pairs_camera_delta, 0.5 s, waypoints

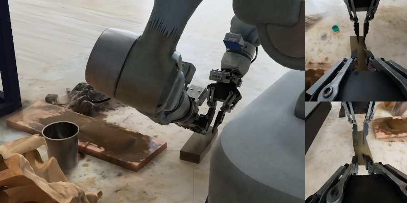R 149 69 1310, -37 90 -21, -85 -24 47, 16. L 124 76 1276, 37 35 86, 85 24 -47, 18. Camera 697, 0 -89 -46

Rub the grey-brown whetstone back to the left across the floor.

R: position x=-3 y=-6 z=-2 rotation rx=+0.0 ry=-0.1 rz=+0.1 grip=+1 | L: position x=-2 y=+24 z=+2 rotation rx=-0.1 ry=+0.0 rz=+0.0 grip=-1
